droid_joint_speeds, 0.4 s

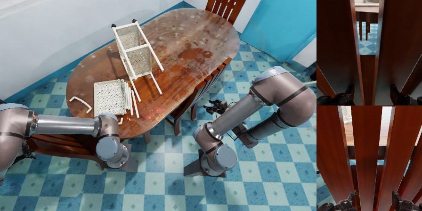R joints 35 -54 146 -163 -32 69, 455 -326 -40, 59 63 -50, 73 -68 -1, 64. L joints 17 -142 -85 -93 63 -21, 104 843 -86, 63 -51 -58, -63 -78 1, 64. Camera -146 44 1021, 46 2 -89, 7 -100 2

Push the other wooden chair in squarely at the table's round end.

[0.00, 0.00, 0.00, 0.00, 0.00, 0.00, 0.28, 0.01, -0.02, 0.02, -0.01, 0.01, 0.01, 0.28]
